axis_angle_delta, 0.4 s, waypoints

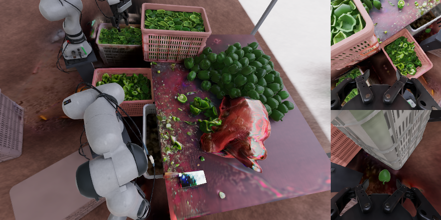R 6 -714 134, 47 47 -75, 27 -88 -39, 89. L 322 190 621, 14 -21 -97, -82 -57 0, 89. Camera 68 -814 1302, 29 38 -88, 88 -46 9

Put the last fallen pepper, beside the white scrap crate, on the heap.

right position: 3.4 5.3 -10.3; rotation: -0.81 -0.59 0.00 4.6; gripper: 8.9
left position: 0.0 0.0 0.0
